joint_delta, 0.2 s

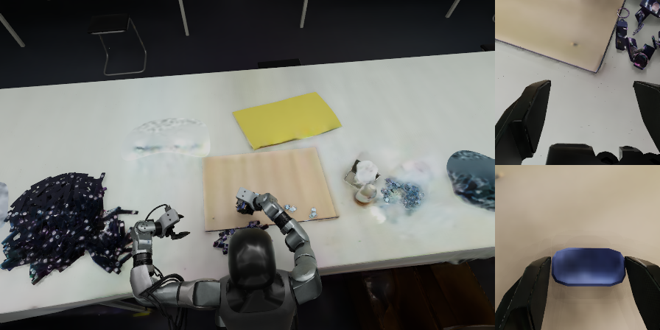R joints -68 -15 32 27 9 48 44, 368 22 39, 30 59 -75, 89 -46 -1, 54. L joints -21 82 -4 16 -41 7 -79, 266 249 118, 29 -71 -64, -93 -38 0, 65. Camera -99 30 1099, 53 -4 -84, -7 -100 0

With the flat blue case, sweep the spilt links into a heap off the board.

R492579379526506599315490 L500500500500500500500501
